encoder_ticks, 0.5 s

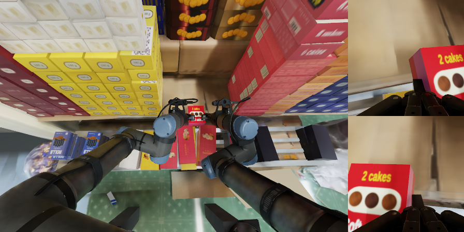R joints -66 -114 -130 8 88 20, 581 -201 596, 52 20 -83, 10 -98 -17, 0. L joints -109 -123 -114 1 78 -17, 581 -89 595, 46 -37 -80, -19 -93 32, 0. Camera 293 1 1294, 38 -3 -93, -3 -100 2
1295,755,568,2135,3052,2272,0,812,650,755,2064,2941,1855,0

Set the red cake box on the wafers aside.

1275,726,621,2113,3069,2254,0,818,621,810,2037,2932,1861,0
